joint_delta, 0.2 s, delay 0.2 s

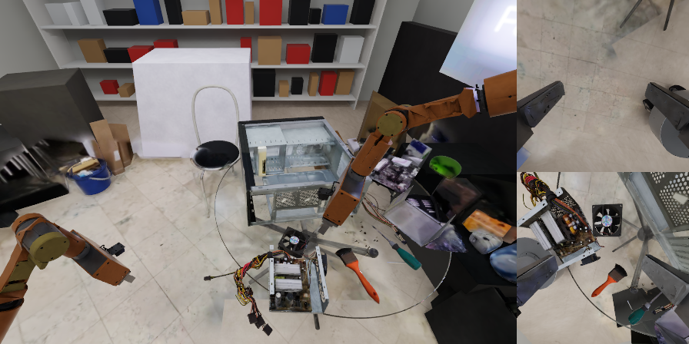R joints 69 71 -54 -76 139 46 -16, 776 -183 184, 0 22 -97, 87 -48 -11, 84. L joints 17 75 -81 -106 -21 116 -2, 705 391 40, 18 -11 -98, -51 -86 0, 84. Base. Camera 403 -1 658, 76 0 -65, 0 -100 0

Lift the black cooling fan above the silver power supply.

R474626456561466494593499 L440506511467450567518500 B500500499
